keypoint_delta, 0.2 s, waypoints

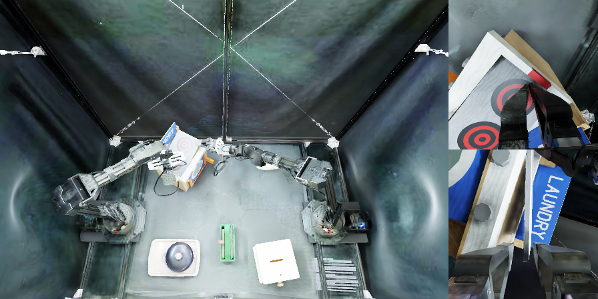R -102 1025 534, -96 18 22, -23 -95 -23, 22. L -225 1052 425, 1 100 1, -96 1 -28, 0. Camera 1231, 1 90 44, 100 -1 0

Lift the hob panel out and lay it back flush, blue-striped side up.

R494519500501500497502509501 L501501498498500500498501500
